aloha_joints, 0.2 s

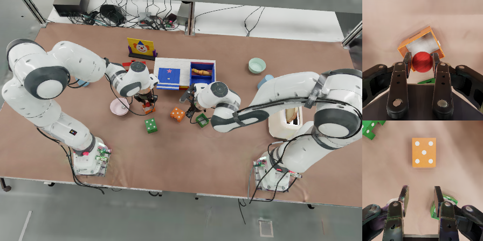R joints 53 -2 13 -146 -9 165 15, 215 -29 178, 17 30 -94, 87 -49 0, 34. L joints -25 2 -21 -153 2 155 -48, 289 228 82, -1 0 -100, 2 -100 0, 31. Camera -292 -4 1190, 40 2 -92, 8 -100 2
[-0.445, 0.030, -0.369, -2.666, 0.038, 2.705, -0.846, 0.36, 0.921, -0.030, 0.220, -2.541, -0.153, 2.880, 0.263, 0.40]

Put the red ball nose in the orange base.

[-0.444, 0.049, -0.364, -2.669, 0.060, 2.726, -0.861, 0.00, 0.921, -0.030, 0.220, -2.541, -0.153, 2.880, 0.263, 0.40]
